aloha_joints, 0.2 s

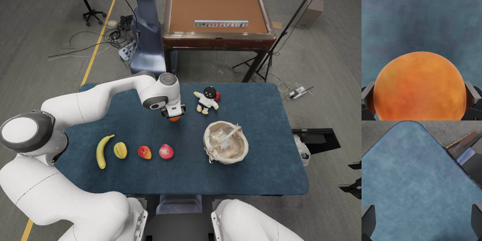R joints -31 -41 -26 -147 -18 108 42, 164 -565 323, 0 0 -100, -73 68 1, 85. L joints -130 -73 101 -119 80 108 54, 520 38 59, 0 -2 -100, -25 97 -2, 70. Camera 133 -16 848, 41 2 -91, 1 -100 -1
[-2.270, -1.281, 1.762, -2.078, 1.394, 1.890, 0.941, 0.82, -0.538, -0.715, -0.462, -2.560, -0.311, 1.882, 0.725, 1.00]

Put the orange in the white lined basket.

[-2.265, -1.232, 1.634, -2.077, 1.260, 1.805, 0.905, 0.35, -0.538, -0.715, -0.462, -2.560, -0.311, 1.882, 0.725, 1.00]
